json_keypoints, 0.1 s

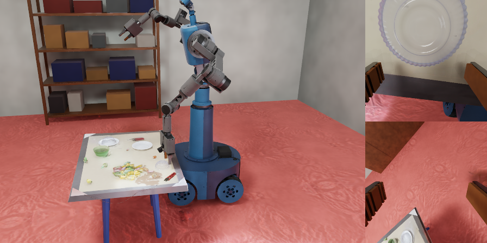R 546 -412 611, 78 -2 -63, -43 -74 -51, 68. L 273 527 42, 0 0 -100, 24 -97 0, 68. Base. Camera 356 2170 865, -9 -93 -34, -99 10 0
{"right": {"points": [452.7, -410.0, 686.1, 565.0, -379.4, 633.4, 527.3, -444.9, 588.4]}, "left": {"points": [273.4, 527.2, 161.9, 283.5, 484.2, 42.0, 262.2, 569.6, 41.9]}, "base": [0.0, 0.0, 0.000]}

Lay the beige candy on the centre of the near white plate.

{"right": {"points": [452.8, -410.0, 686.2, 565.1, -379.5, 633.5, 527.2, -444.9, 588.4]}, "left": {"points": [274.5, 528.7, 169.3, 284.6, 485.9, 49.3, 263.4, 571.3, 49.3]}}
